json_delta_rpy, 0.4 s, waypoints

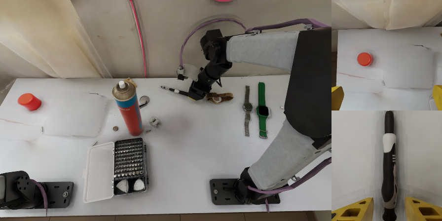R 347 -185 37, 8 31 -95, 93 -35 -4, 32. L 279 352 306, 46 0 -89, -2 -100 0, 94. Camera 10 -69 541, 45 -1 -89, -2 -100 1

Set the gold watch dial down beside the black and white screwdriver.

{"right": {"position": {"x": -15.8, "y": -122.0, "z": 57.3}, "rotation": {"roll": -8.6, "pitch": 1.2, "yaw": 20.7}, "grip": 0.35}, "left": {"position": {"x": 0.0, "y": 0.0, "z": 0.1}}}
